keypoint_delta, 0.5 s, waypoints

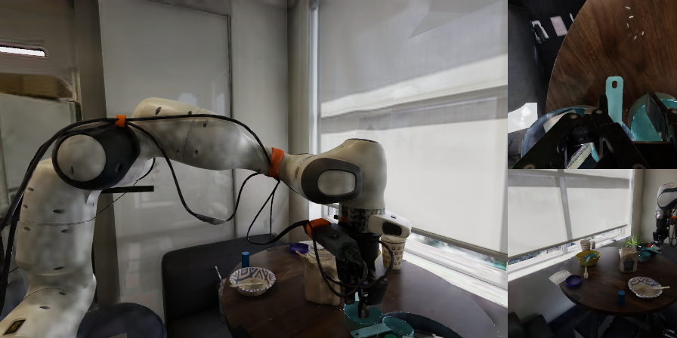R 212 334 496, -2 100 0, -23 0 97, 42. Camera 460, 0 8 100, 100 1 0

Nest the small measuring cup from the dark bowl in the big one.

R513504498501499504503500495
